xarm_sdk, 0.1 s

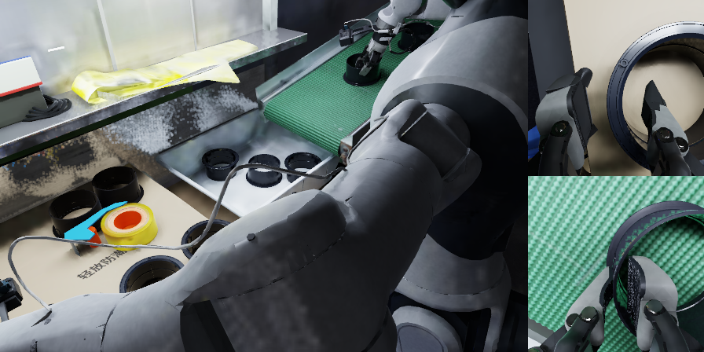R 370 -434 313, 34 4 -94, 50 -85 15, 11. L 355 626 184, 62 -18 -77, -21 -98 7, 38. Camera -95 656 746, 50 -63 -59, -78 -62 0
right.set_servo_cartesian([370.2, -434.4, 313.2, 171.0, -18.0, 33.3])
right.set_gripper_position(79)
left.set_servo_cartesian([354.6, 626.5, 183.9, 175.1, -39.6, -8.8])
left.set_gripper_position(270)

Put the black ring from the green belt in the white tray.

right.set_servo_cartesian([370.9, -435.2, 314.2, 170.9, -18.0, 33.2])
right.set_gripper_position(0)
left.set_servo_cartesian([354.7, 626.1, 185.2, 175.1, -39.6, -8.8])
left.set_gripper_position(281)
